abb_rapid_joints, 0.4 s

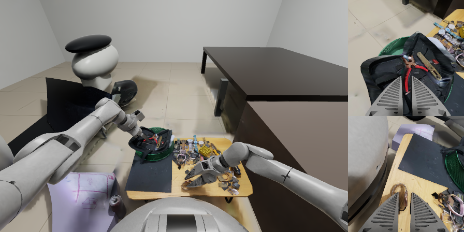R joints -31 -47 -45 -96 -11 -3 57, 434 -53 30, 8 57 -82, 93 25 26, 28. L joints 4 26 36 -56 1 47 -52, 690 205 95, 35 -33 -87, -69 -73 0, 22. Base. Camera 39 26 738, 81 0 -58, 0 -100 1
T_ROB_R: MoveAbsJ [-30.8,-46.7,-45.4,-95.5,-10.8,-2.9,57.1], vmax, fine, tool0;
T_ROB_R: g_MoveTo 28.0;
T_ROB_L: MoveAbsJ [3.5,26.0,36.3,-55.6,0.9,46.8,-51.5], vmax, fine, tool0;
T_ROB_L: g_MoveTo 21.8;
Set_base [0.0,0.0,0.0];

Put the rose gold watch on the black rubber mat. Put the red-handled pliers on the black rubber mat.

T_ROB_R: MoveAbsJ [-30.6,-46.2,-45.6,-94.4,-11.0,-2.2,56.9], vmax, fine, tool0;
T_ROB_R: g_MoveTo 26.5;
T_ROB_L: MoveAbsJ [3.5,25.6,36.3,-54.7,1.0,46.1,-51.3], vmax, fine, tool0;
T_ROB_L: g_MoveTo 20.9;
Set_base [0.0,-0.1,0.0];
